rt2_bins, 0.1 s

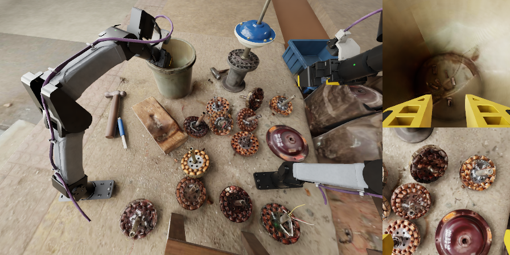R 277 -445 315, 46 -1 -89, 1 -100 1, 93. L 522 77 227, 63 -37 -68, -52 -86 -1, 26. Camera -33 -5 617, 45 -5 -89, -5 -100 3

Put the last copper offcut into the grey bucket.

0 128 128 128 128 128 128 0 128 128 128 128 128 128 183
